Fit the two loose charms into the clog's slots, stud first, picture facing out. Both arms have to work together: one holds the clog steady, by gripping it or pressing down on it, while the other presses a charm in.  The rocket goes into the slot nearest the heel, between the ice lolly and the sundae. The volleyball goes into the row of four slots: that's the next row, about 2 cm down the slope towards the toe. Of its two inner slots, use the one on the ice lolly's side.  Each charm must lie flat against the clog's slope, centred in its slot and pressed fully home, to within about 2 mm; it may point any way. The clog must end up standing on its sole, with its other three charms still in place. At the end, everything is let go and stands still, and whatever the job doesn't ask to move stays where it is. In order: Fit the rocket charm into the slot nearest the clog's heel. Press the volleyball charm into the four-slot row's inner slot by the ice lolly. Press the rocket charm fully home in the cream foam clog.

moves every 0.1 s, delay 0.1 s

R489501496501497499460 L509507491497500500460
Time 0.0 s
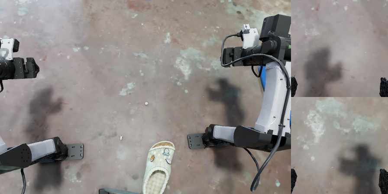C569 R594647347497588548600499509094 L397648331497589546600498509094

R478503492501493498460 L518514482495500499460
R459505482503486497460 L532524469492500499460
R448502473506482497460 L539526459493499499477
R442502463507479498460 L544531454492498500487
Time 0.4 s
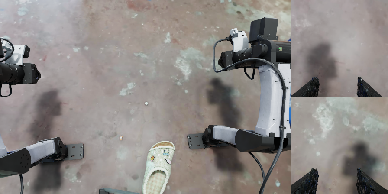C569 R584651344492589544598498522036 L405655326501592539600497505040

R442504459507478498474 L545535453490496501500
R445509455506479499491 L548538459490494502500
R448512453506479499500 L548539463491492504500
R456512452506481500500 L546536465494490507500
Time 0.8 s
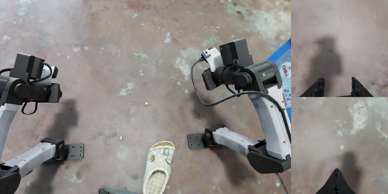C569 R562654328479588543584494553000 L424667312503596529600498497033

R461511452507483501500 L544532468498488508500
R469510453507486503500 L541526470506488508500
R473509453507487504500 L539524471511487508500
R479507454507489506500 L541523470518489505500
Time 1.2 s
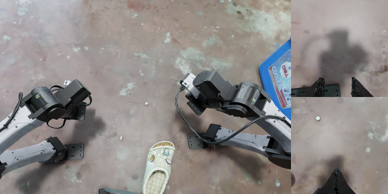C569 R547661308468587537563490577000 L442679299496597523599506492033

R481505455507489508500 L543521471523490502500
R486503455506489512500 L550521474527493496500
R489501454505488515500 L556521479529494491500
R493500451503485519500 L558524485528496487500
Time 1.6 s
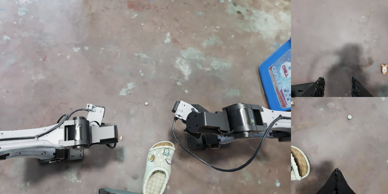C569 R541665288456584531540488591000 L460688285494592540599512488033

R494500450500484521500 L558526490525498486500
R496502445496480522500 L544530496519498488500
R496503441492477523500 L532533500513498490500
R498506440489476522500 L515530504507498494500
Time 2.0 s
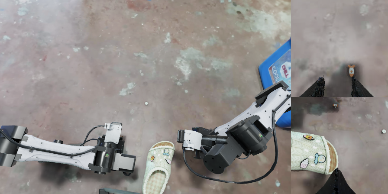C569 R541669267437576513509491599000 L476700278503583556599505488033

R499508439487475520500 L506527505502499498500
R494513451489483516500 L502515505
R489517461491489513500 L500507504
R485517475495495509500 L497502504
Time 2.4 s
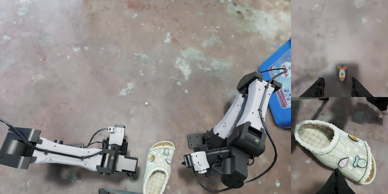C569 R543678249428568486480498598000 L479707278506582556599500489033

R484514484497498507500 L495501505502500503500
R487503490497500505500 L493502505503500504500
R490498493498500504500 L492502505503500505500
R494494494498499503500 L491501505503500505500
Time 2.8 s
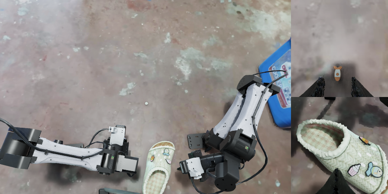C569 R540684245426565484477498597000 L480708278508582556599498489033

R496495496498499503500 L492501505503500505500
R497497498 L491501505503500505500
R498497499 L491501505503500505500
R498497499 L491501505503500505500
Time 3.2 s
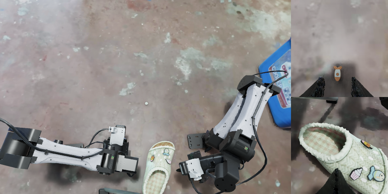C569 R539683244425564483477499597000 L480708278508582556599498489033

R498497499 L491501505503500505500
R498497499 L491501505503500505500
R498497499 L492501505503500505500
R499497499 L493500505503500504500
R499497499 L493499505502500504500
R499498500 L493499505502500504500
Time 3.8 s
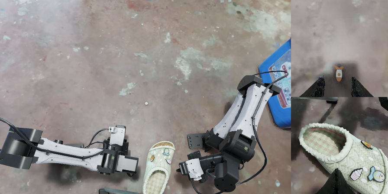C569 R539683244425563483476499597000 L480708278507582556599499489033

R499498500 L494498504502500503500
R499498500 L494498504502500503500
R499497499 L494498503502501504500
R499497499 L494498503502501504500
R499498500 L494498503502501503500
R499498500 L494498503502500503500
R499498500 L494498503502500503500
L495498503502500503500
